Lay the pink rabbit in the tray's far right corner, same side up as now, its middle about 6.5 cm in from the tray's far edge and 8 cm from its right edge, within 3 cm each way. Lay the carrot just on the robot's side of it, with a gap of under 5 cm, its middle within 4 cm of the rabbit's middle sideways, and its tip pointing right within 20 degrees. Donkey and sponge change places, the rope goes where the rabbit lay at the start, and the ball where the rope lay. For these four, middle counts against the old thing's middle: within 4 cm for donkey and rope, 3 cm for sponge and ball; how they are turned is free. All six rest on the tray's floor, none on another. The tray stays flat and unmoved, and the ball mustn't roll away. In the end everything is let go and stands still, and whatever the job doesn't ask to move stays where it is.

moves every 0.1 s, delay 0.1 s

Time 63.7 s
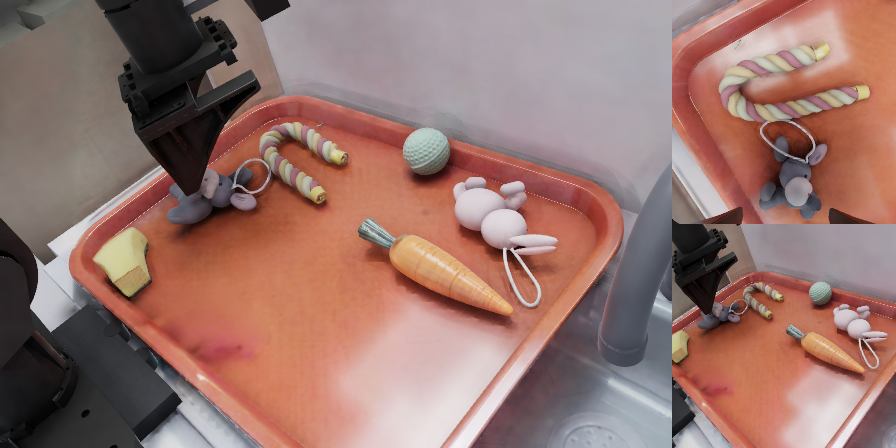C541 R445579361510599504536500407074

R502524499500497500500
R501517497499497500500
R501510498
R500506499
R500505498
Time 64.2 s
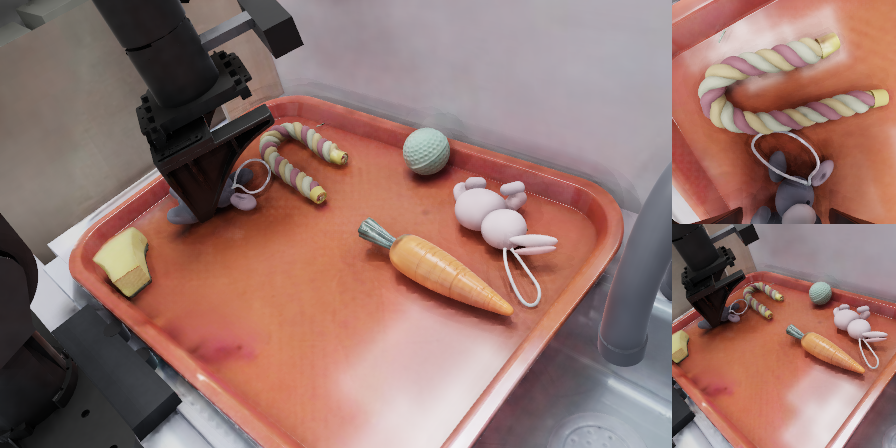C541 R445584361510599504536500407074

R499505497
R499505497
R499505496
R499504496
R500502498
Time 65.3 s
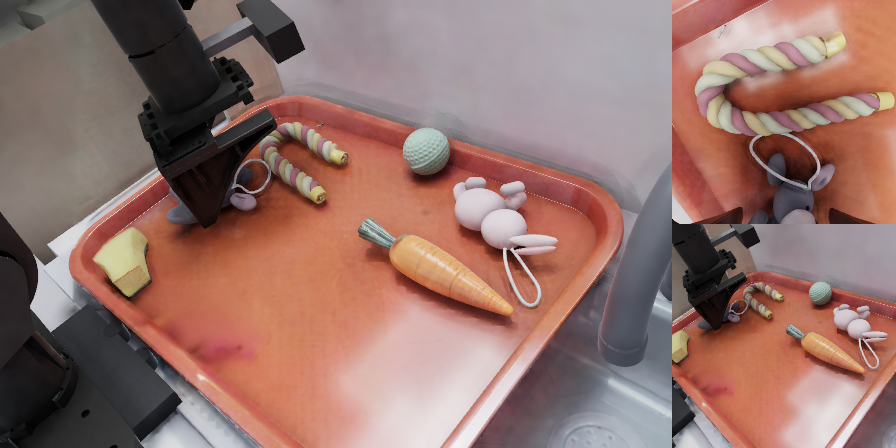C541 R445585360510599503538499408074

R500500500500501500460
R500500500500501500460
R500500500500501500464
R500499500500500500465
R500500500500500500465
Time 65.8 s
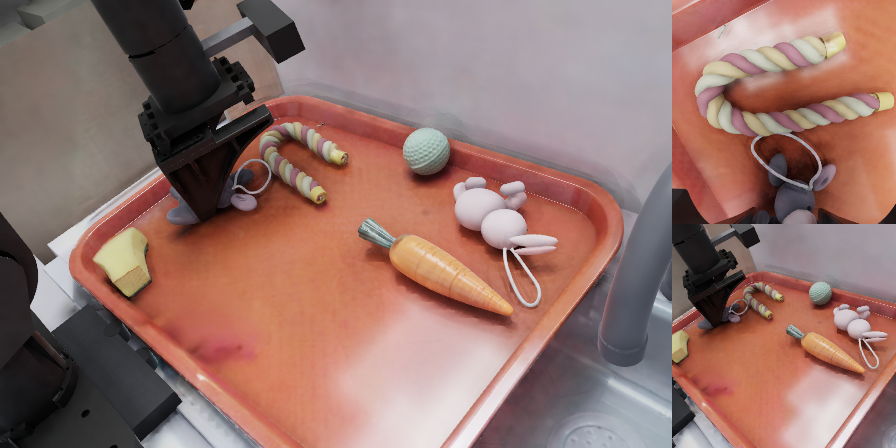C541 R445585360510599503538499408051

R500500500
R501485500501501500490
R502470500502501499490
R499463477500502502490
R496459457499503505490
R496470444500503506490
R491486439499501508490
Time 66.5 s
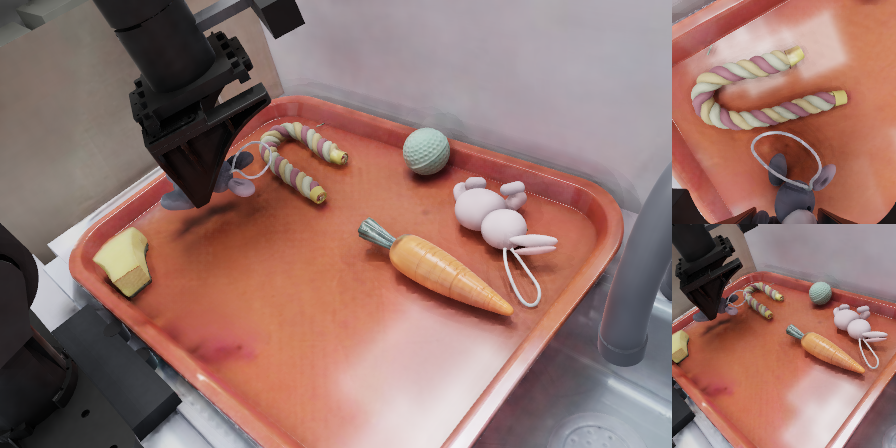C541 R449576352512599505531501405050

R494506454501498506490
R502516474505496501490
R502521490506495501490
R502522502507496501490
R505515503504497499490
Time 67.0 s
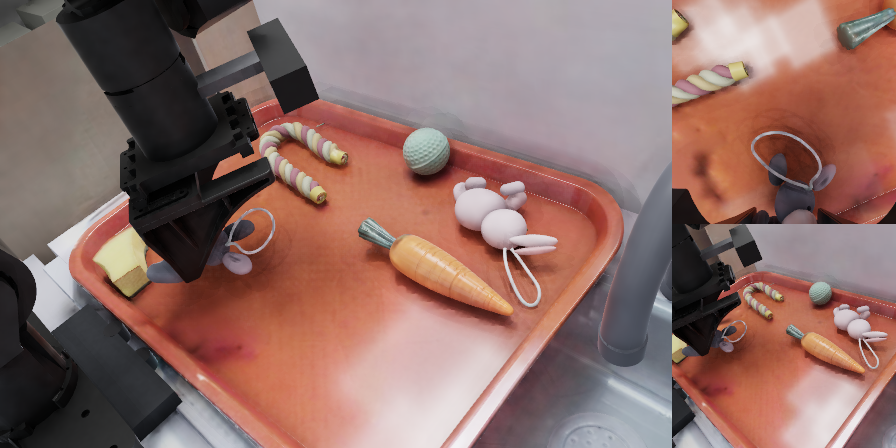C541 R449582337508600502528500404050

R506512499500498497490
R505506499500498497490
R503502500
R503500501
R502500501
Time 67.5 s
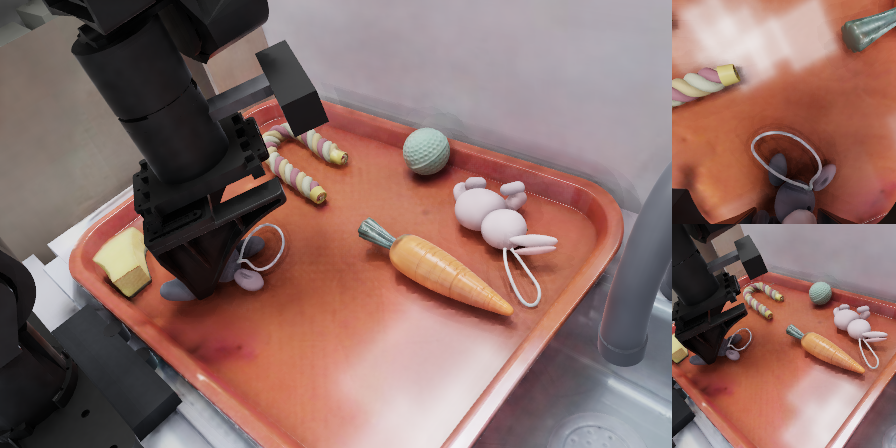C541 R450585336509600502529499404050

hold
hold
hold
hold
hold
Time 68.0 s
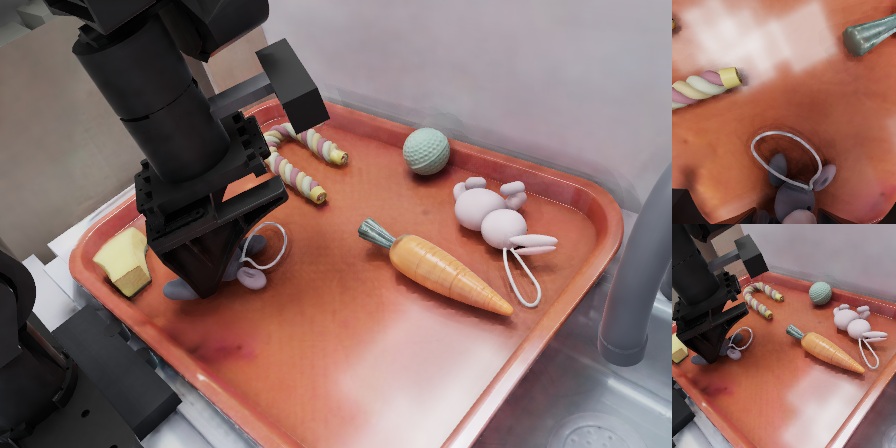C541 R450585336510600503530500405050

hold
R500499501501500500525
R500499501500500500525
R500498501500500500524
R500498501
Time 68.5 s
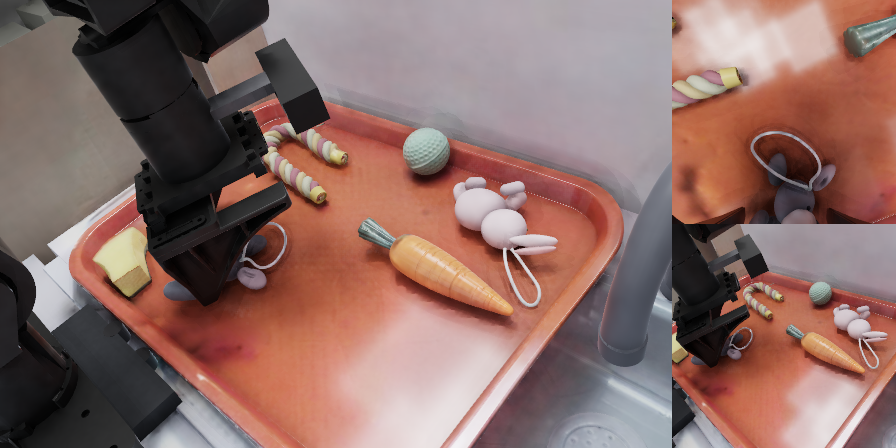C541 R450585336510600503530500405075

R502483502501500499500
R504467504502500498500
R493444505502498499500
R481428504501496500500
R456440504499487502500
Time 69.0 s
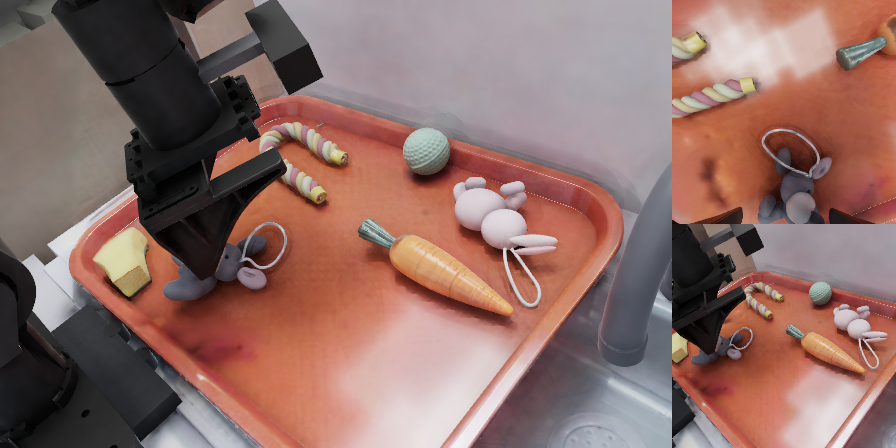C541 R450570341515598510536503407074

R436458501496480504500
R433496501495480505500
R444520505497484504500
R471529499496493502500
R492528495495498501500
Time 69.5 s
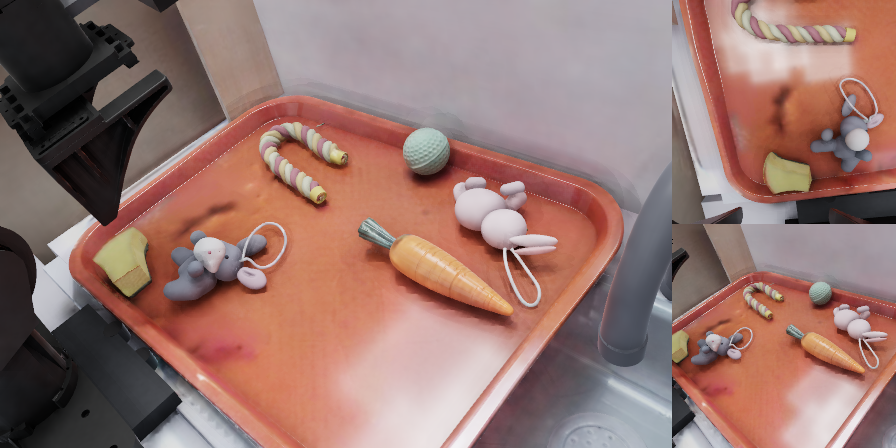C541 R429571342508599508563501422074

R504514500
R505506504
R503501504
R502501503
R502501501
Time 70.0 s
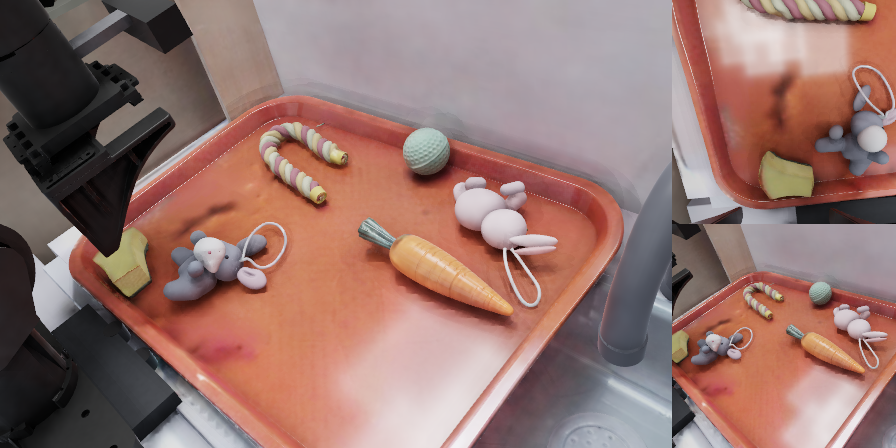C541 R430574342509599507561500421074

hold
hold
hold
hold
hold
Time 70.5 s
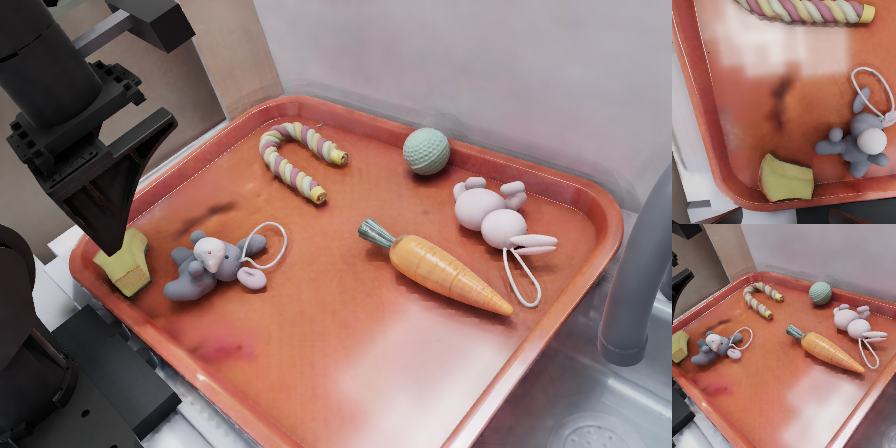C541 R431574342509599507561500421074

hold
R502504504502498499500
R504509507503497498500
R505519508503496497500
R506526507502496497500
R504526505501497498500
R503522504
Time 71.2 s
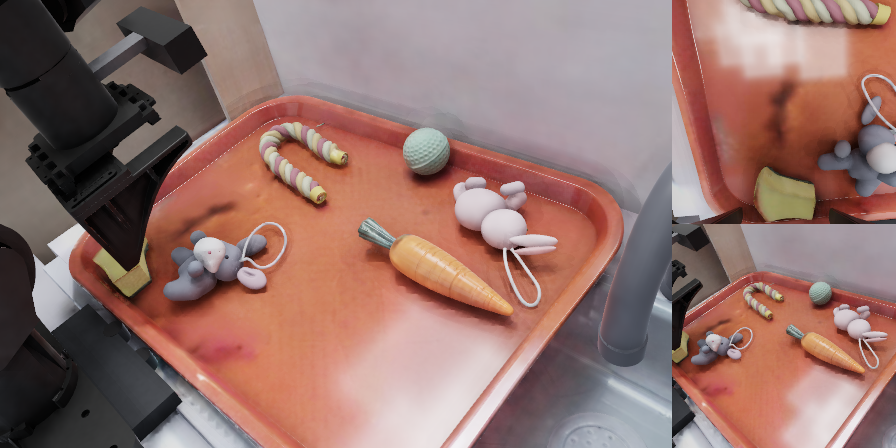C541 R432581342510599506564498423074

R502514504502499499500
R501510502501499500500
R501505503
R501502502
hold
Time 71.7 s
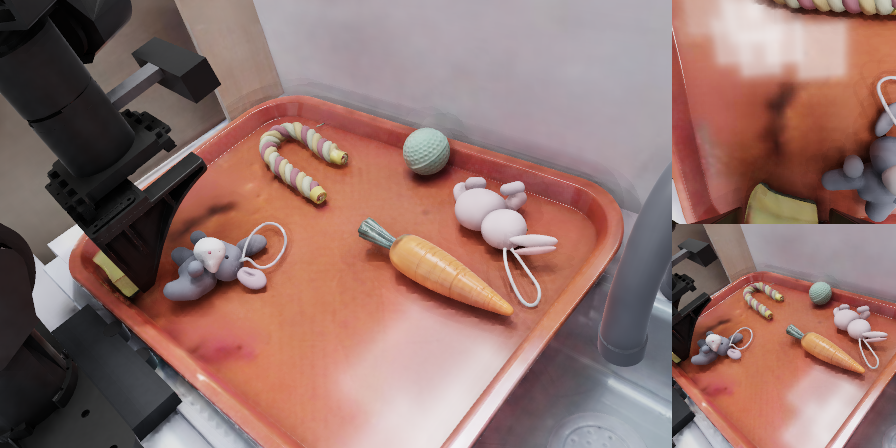C541 R432586342511599507565498424074

hold
hold
hold
R499500501500500500460
R499500500500500500460
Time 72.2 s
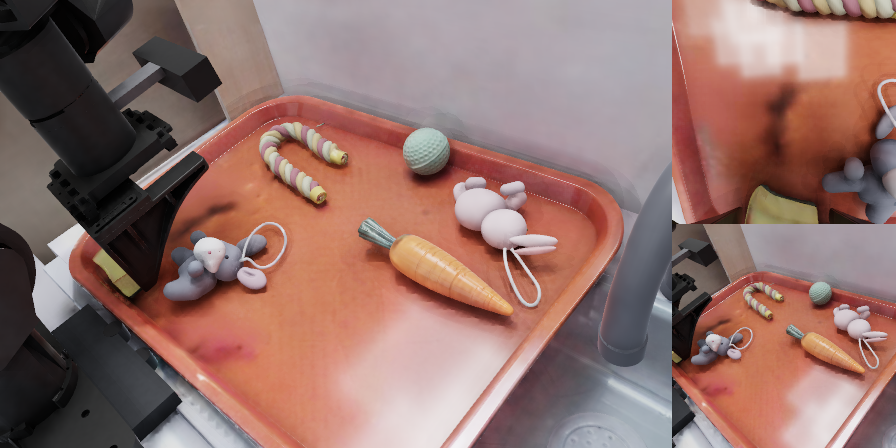C541 R432586342511599507565498424053

R499500500500500500460
R499500500500500500473
R499500500500500500473
R499500500500500500473
R500485502501501500490
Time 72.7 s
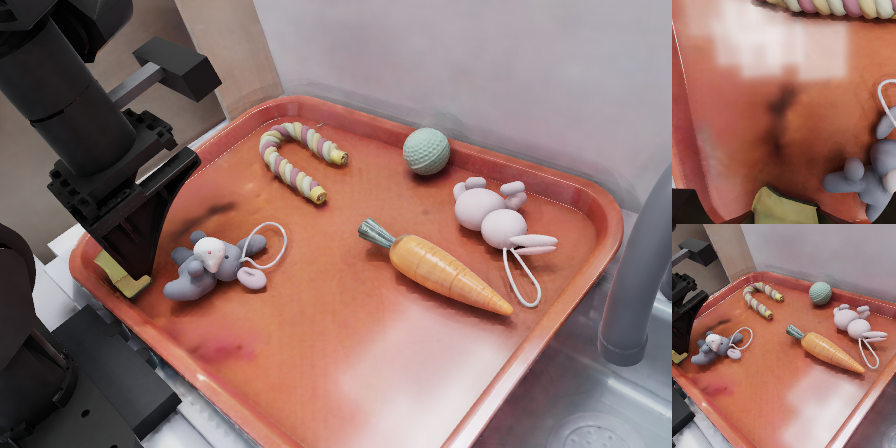C541 R432585342511599507565498424046

R501471504502501500490
R504453505502502500490
R506441506501503500490
R519454522501510500490
R531472536501515501490
R537497541500518501490
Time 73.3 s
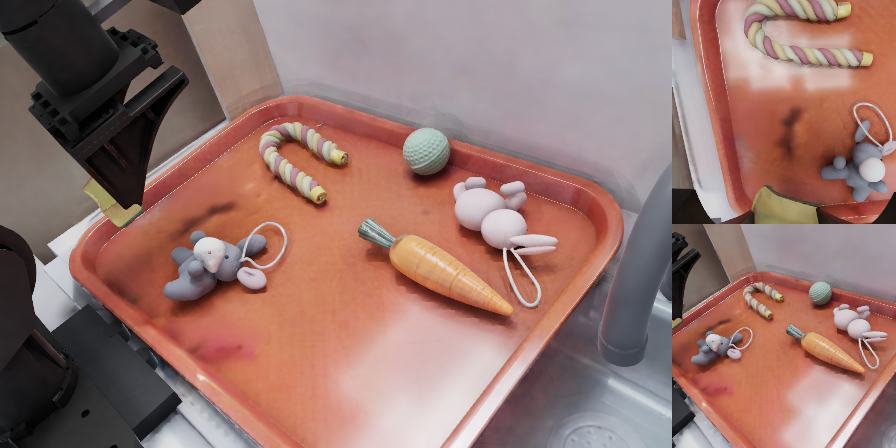C541 R440570353513599510557501418046

R538511544502518501490
R528523534503514500490
R522530526503511499490
R514529518503508499490
R509527511502507500490
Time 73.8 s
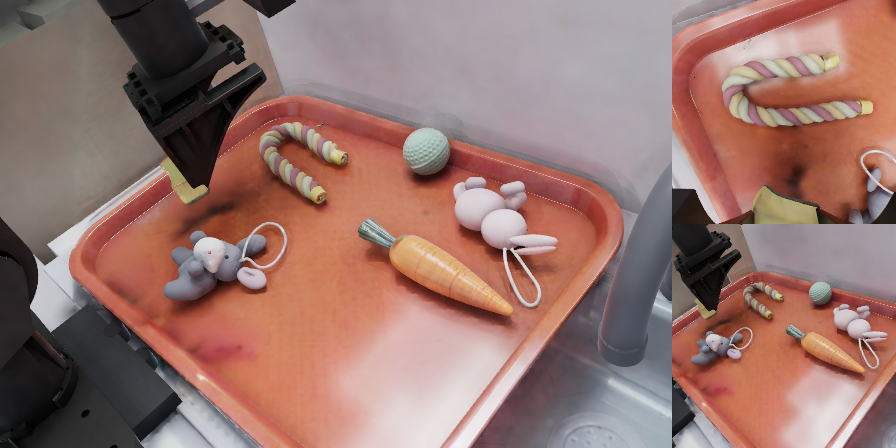C541 R448581361512599505545499411046

R505520503500503500490
R503514499499499500490
R502507499
R502504500
R502502500
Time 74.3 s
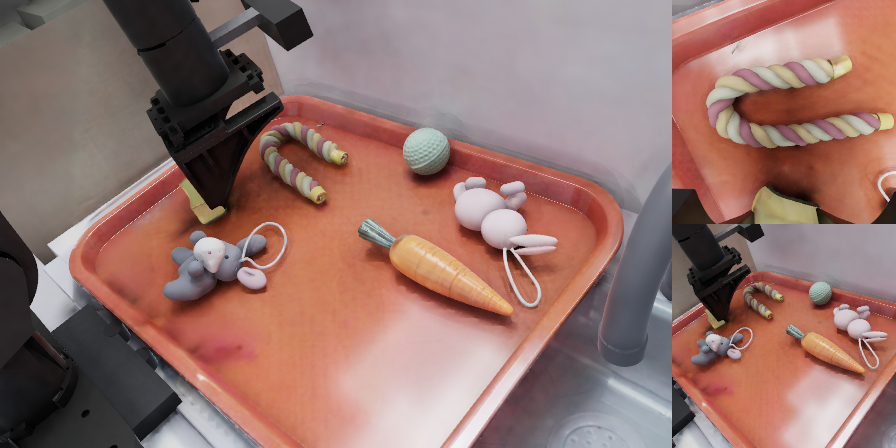C541 R448585361512599505544499410046

R502502500
R501502499
R501502499
R501501499
hold
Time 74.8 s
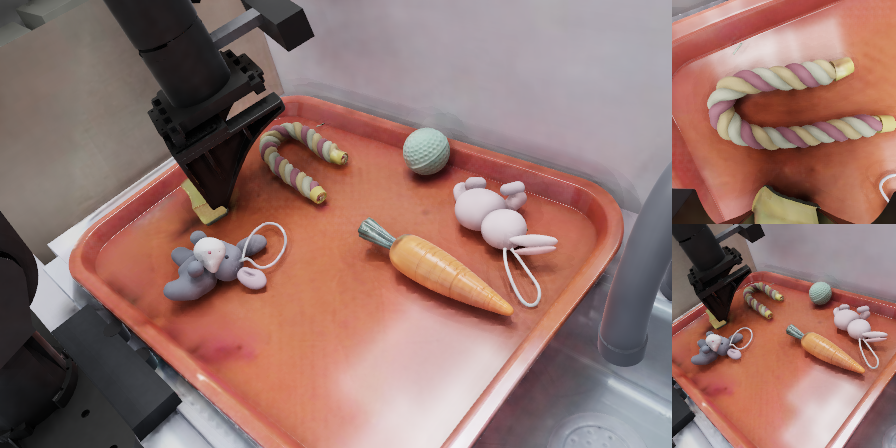C541 R448586361512599505545499411046

hold
hold
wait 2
R501500500500500500529
R501500500500500500529
R500499500500500500526
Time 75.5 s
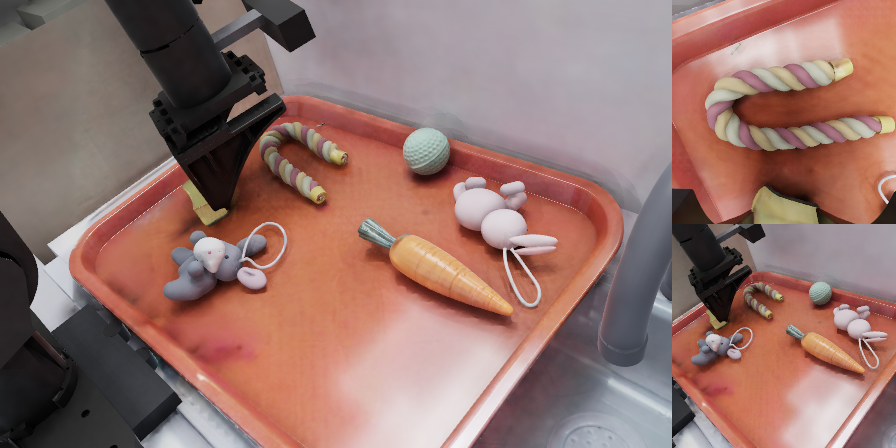C541 R449586361512599504545499411072

R500498500500500500505
R501484502501500499500
R502469504502500499500
R499448492500504499500
R496431479499508498500
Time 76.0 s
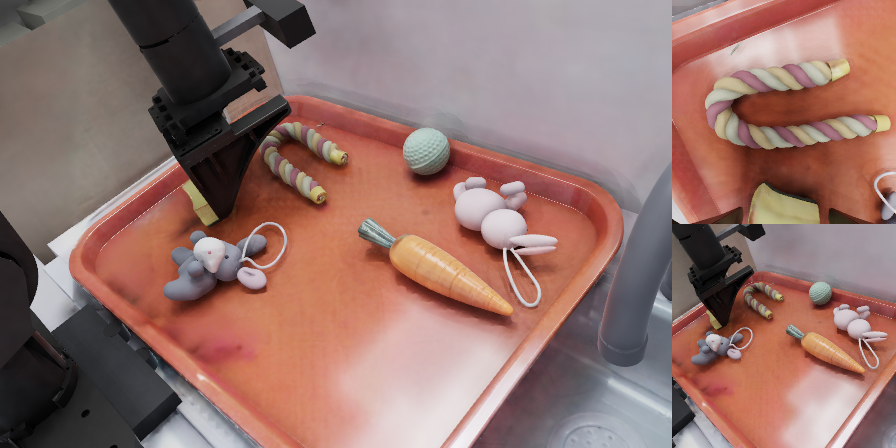C541 R449579362513599505544499410074

R489439449493513498500
R481455422486516500500
R482482421486516501500
R485501431488515500500
R491514457491508501500
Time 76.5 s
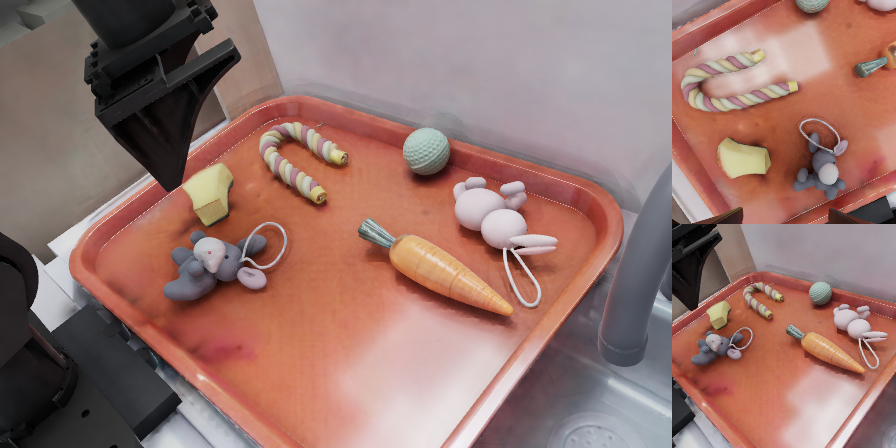C541 R447567341517598496528491405074

R497517479495502501500
R500511493
R502506500
R502502502
R501501502
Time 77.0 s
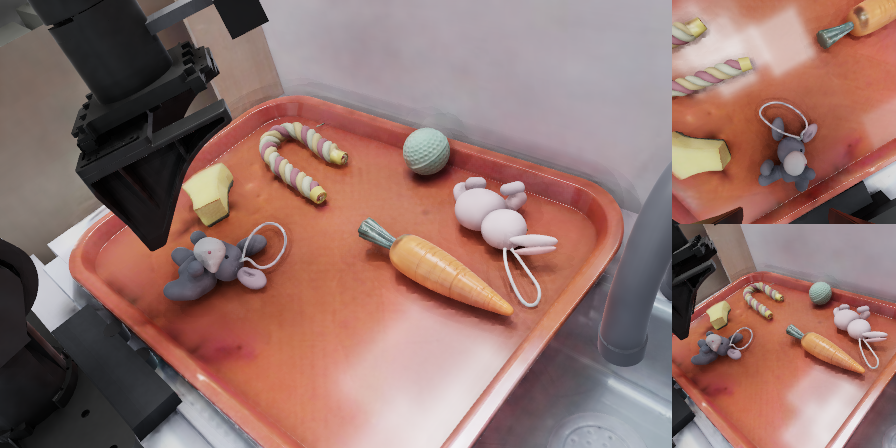C541 R447570337516598492527488405074

hold
hold
hold
hold
hold
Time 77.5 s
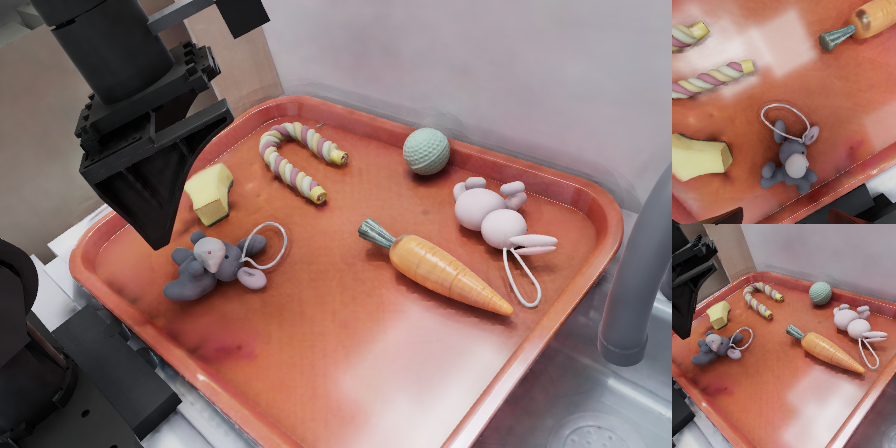C541 R447571338516598492527488405074

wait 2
R505505503501500498500
R510511505502500496500
R513522504502501496500
R514531503501501496500
R511532501
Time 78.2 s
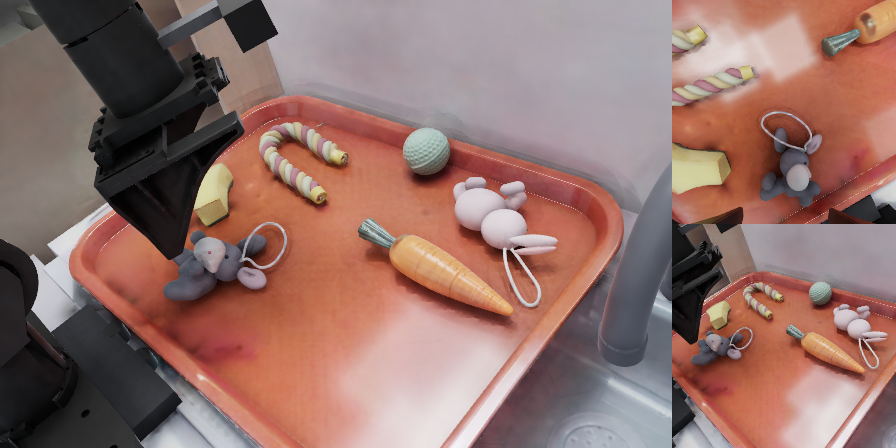C541 R449578337518598492527487404074

R508528501500500499500
R506518501
R505512500500501500500
R503506501
R502503501
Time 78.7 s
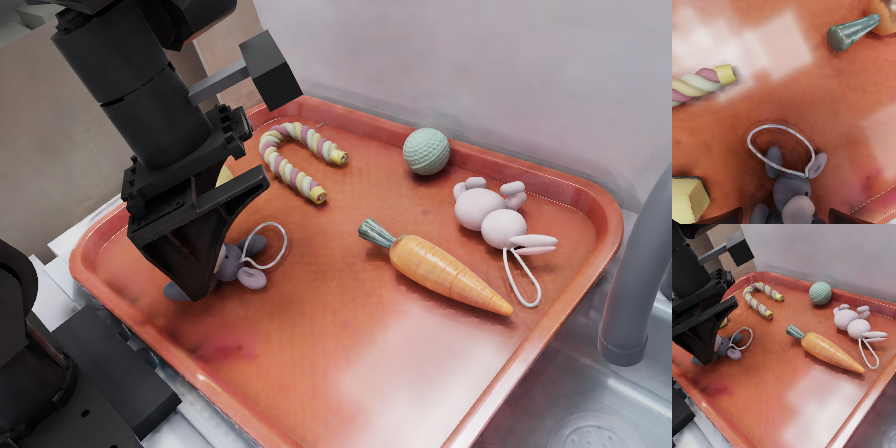C541 R450584336518598491526486404074

R501502501
hold
hold
hold
hold
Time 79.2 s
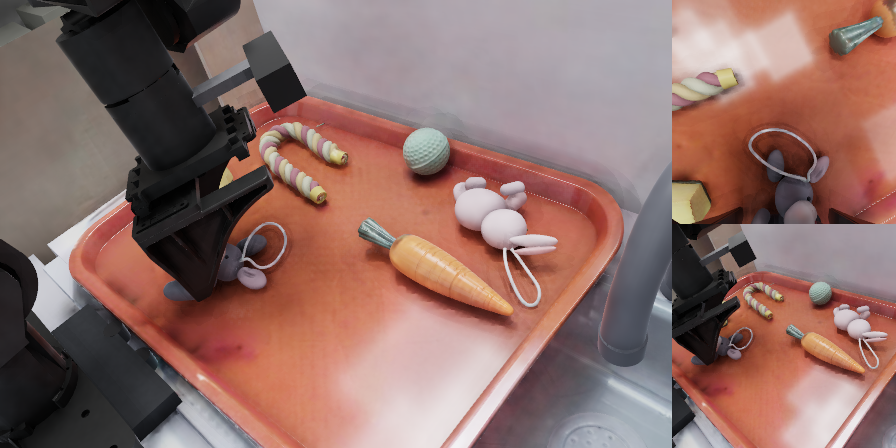C541 R450585336518598491526486404074

hold
hold
hold
hold
R501500500500500500460
R500500500500500500460
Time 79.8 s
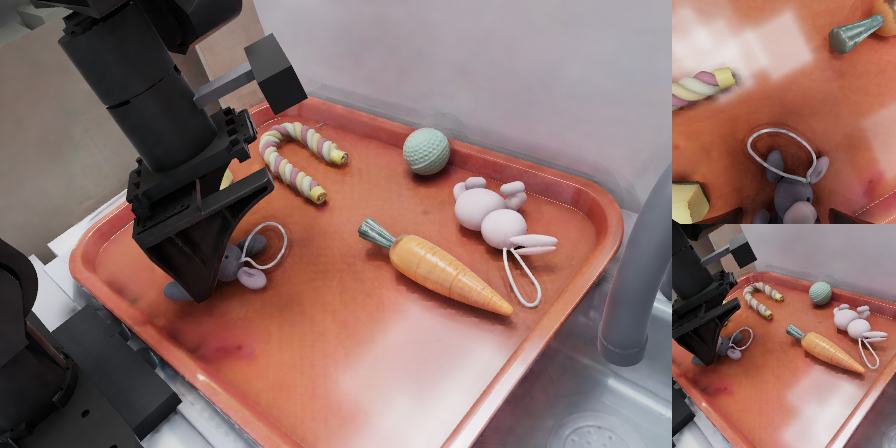C541 R450585336518598491526486404060

R500500500500500500460
R500499500500500500464
R500499500500500500465
R500499500500500500465
hold
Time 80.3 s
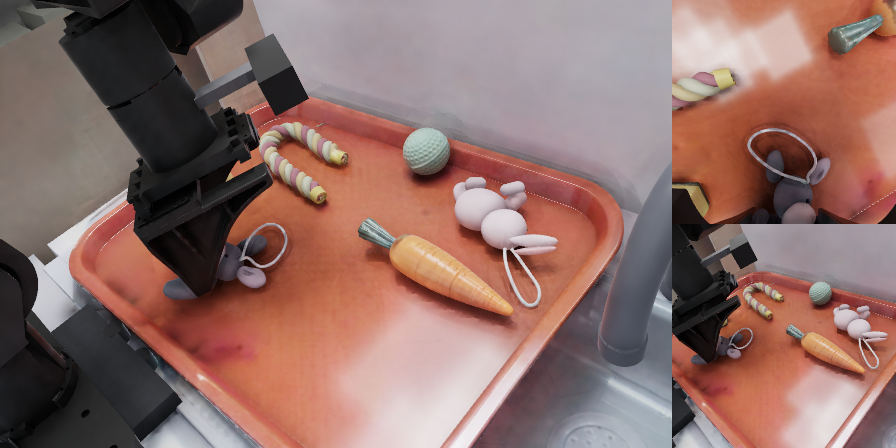C541 R450585336518598491526486404051

R499483505501502499490
R497466509503503498490
R483456516502519498490
R469453520502534499490
R453472521499546504490
R445489518497555509490
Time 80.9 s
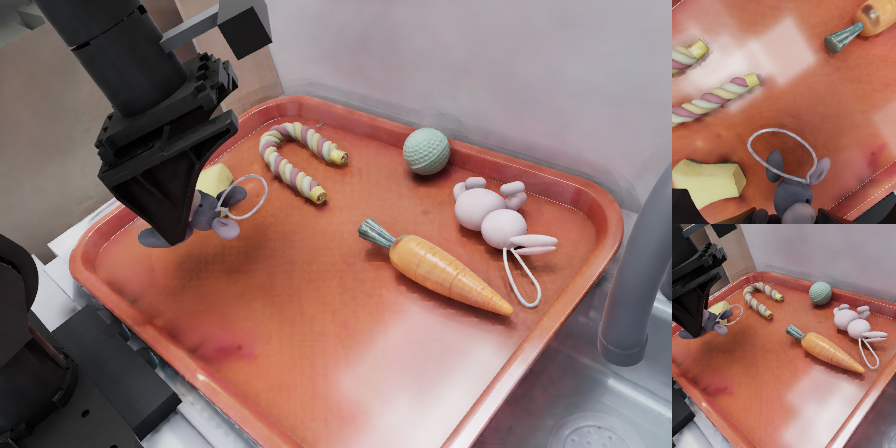C541 R443574345518598491500490400050

R450509517498553509490
R458521520500549507490
R467525519501539505490
R472526517502530505490
R489520511501517501490
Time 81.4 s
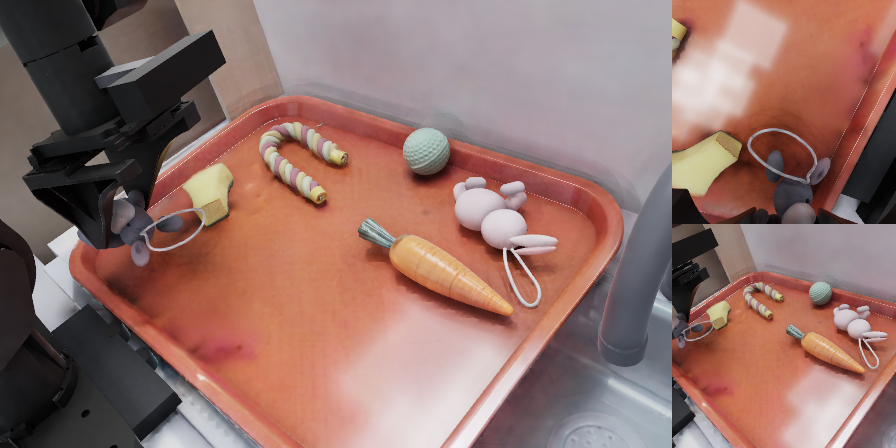C541 R430581348508598480459484410050

R503515503500506498490
R505508501
R504504500
R502502501
R501502501
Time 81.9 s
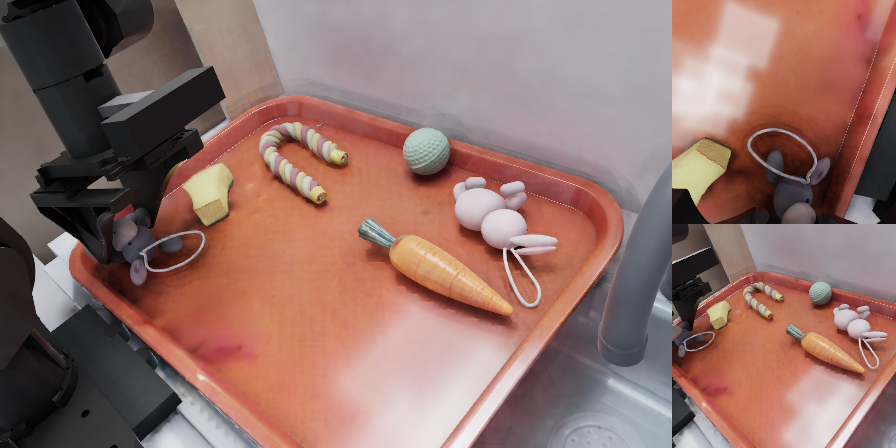C541 R430584349508597479455485412050

hold
hold
hold
hold
hold
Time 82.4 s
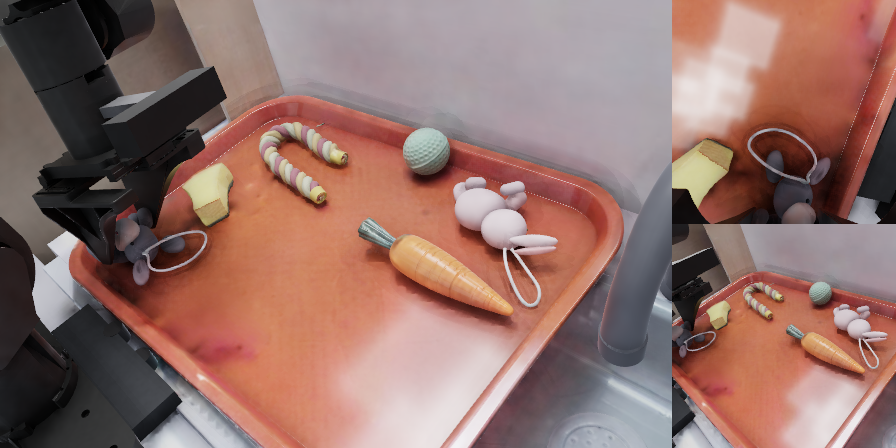C541 R430585349508597479455485412050

hold
R500499500500500500525
R500499500500500500525
R500499500500500500524
R500498500
R501484503501500499500
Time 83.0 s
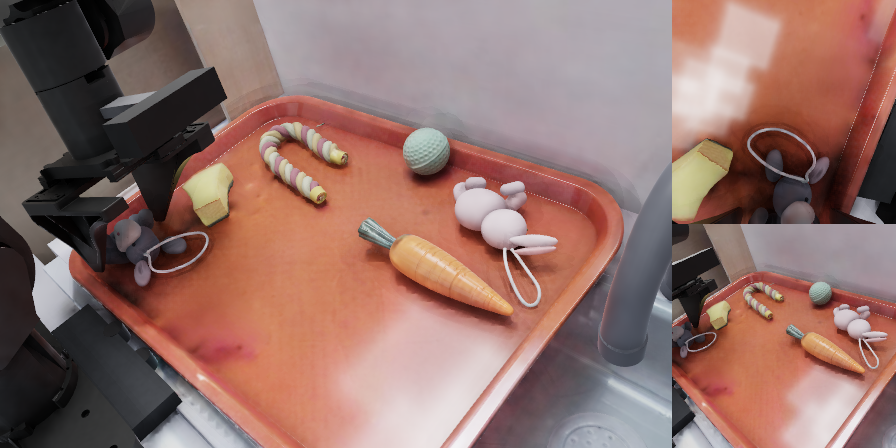C541 R430585349508597479455485412075

R502471505502500499500
R504448505503501500500
R505431502503502501500
R516434504504508506500
R523445506503513511500
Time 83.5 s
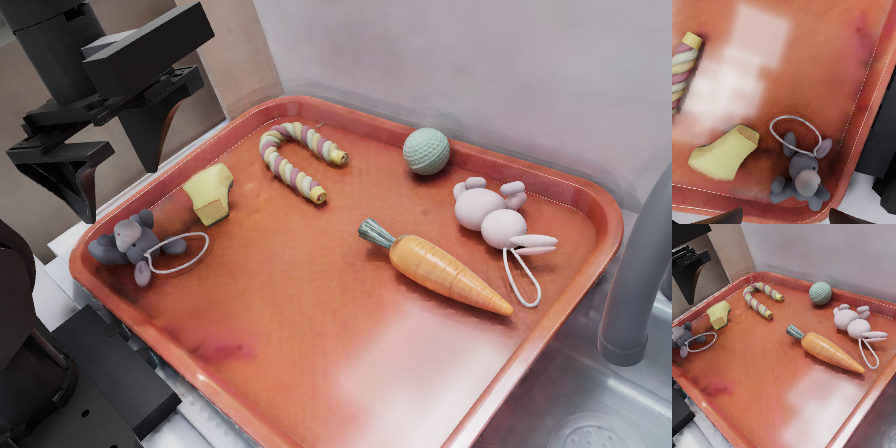C541 R437567355509599487448493415075

R542466519509517511500
R553481535516517508500
R560496540519520505500
R564503545521522502500
R548517537518519502500
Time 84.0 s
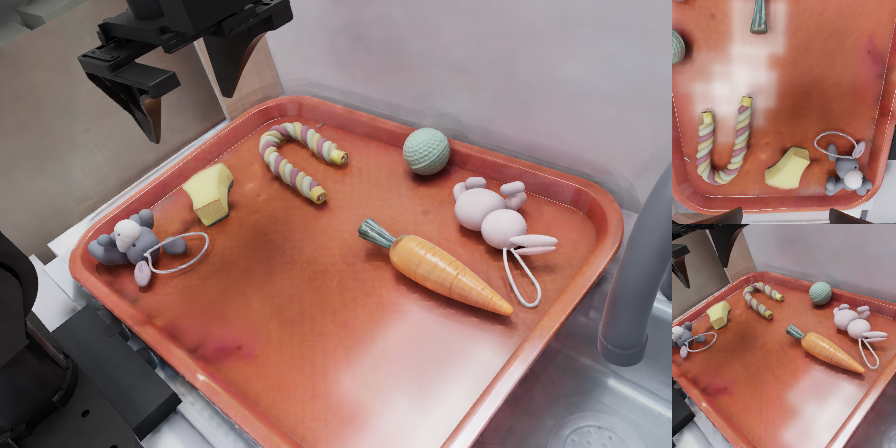C541 R460565363500600497425498434075

R532527528514516504500
R516527513506507502500
R507526498499500500500
R503513498
R503505500
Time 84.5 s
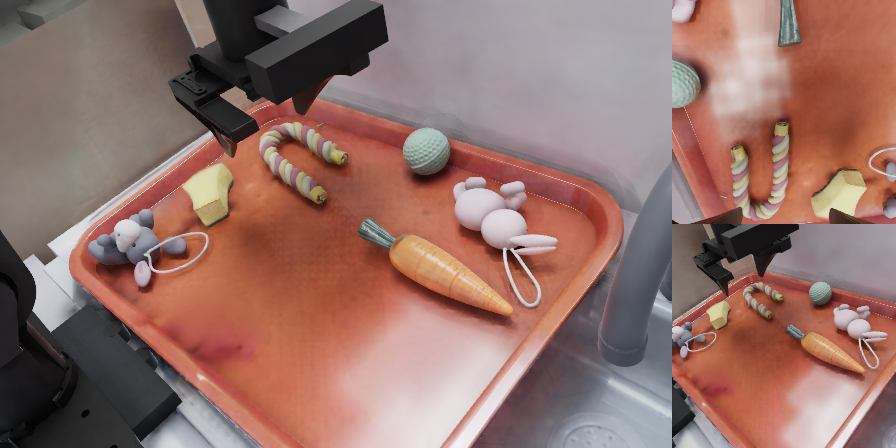C541 R465574365498600500421498439075

R504501502
R503501501
R502501501
hold
hold
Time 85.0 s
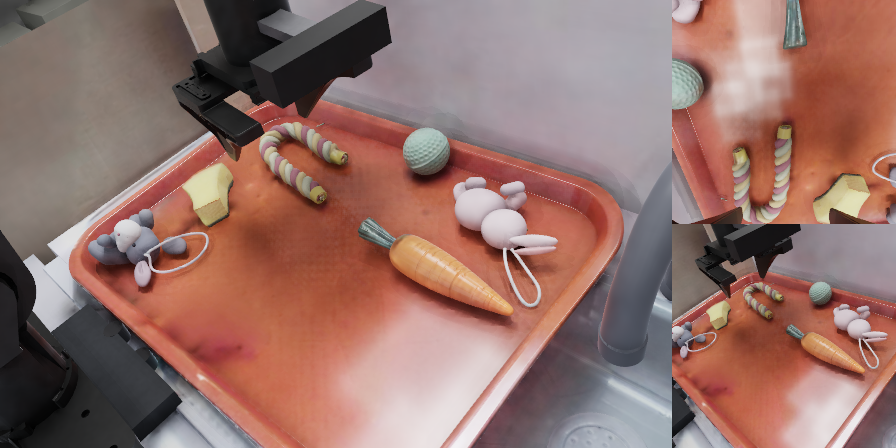C541 R466574365499600501421500438075

hold
hold
hold
hold
R502502500500501500462
R503503500500501499462
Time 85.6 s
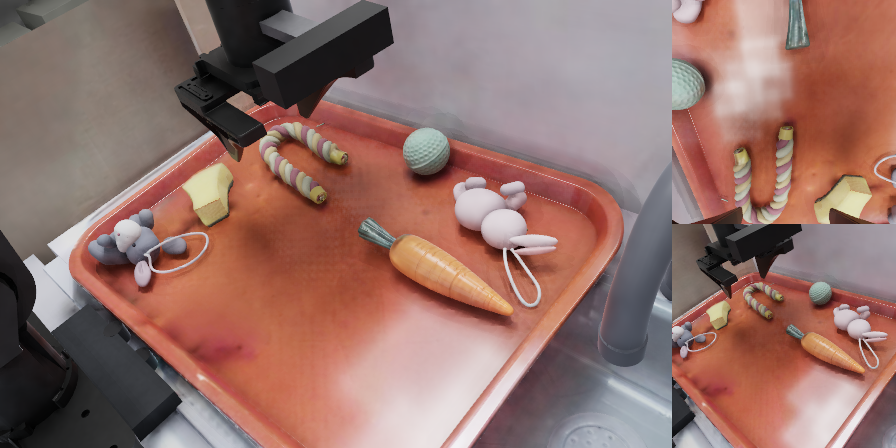C541 R466575365499600501421500438060

R505507501500501498476
R506510501
R507517500500501498509
R507521500
R505523500
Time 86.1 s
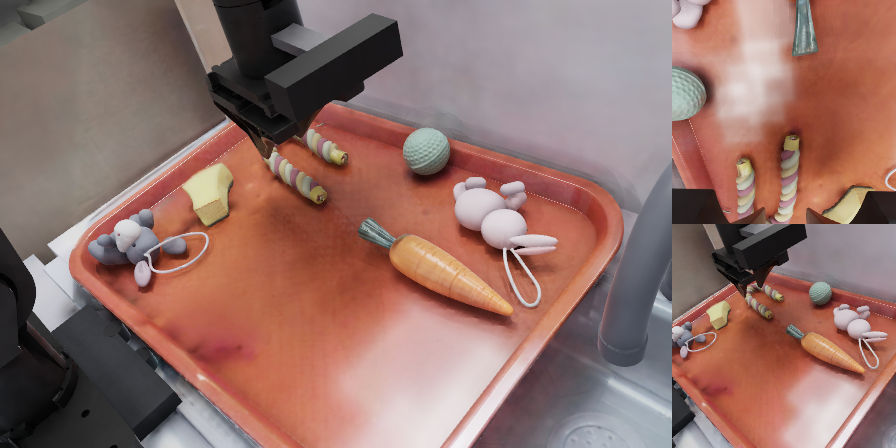C541 R468580365500600500420500439035

R503523501
R501518500501500499500
R500513499500500500500
R501506500
R501502501
